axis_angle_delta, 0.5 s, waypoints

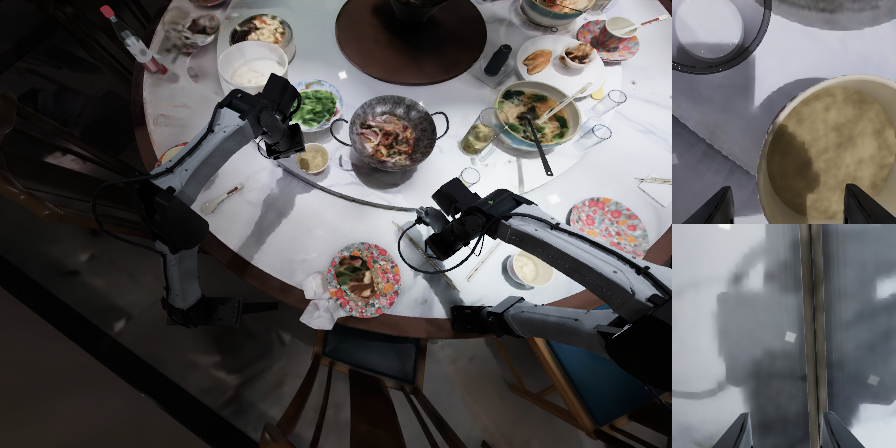R 176 -242 73, -15 17 -97, 57 -79 -22, 29. L 455 149 128, 28 -16 -95, 18 -96 22, 45. Camera 42 1 718, 31 3 -95, 2 -100 -3

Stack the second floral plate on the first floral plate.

right position: -1.8 3.9 1.1; rotation: 0.85 0.43 -0.31 28.1; gripper: 3.0
left position: -1.9 1.2 6.3; rotation: 0.79 -0.61 0.04 0.5; gripper: 4.6
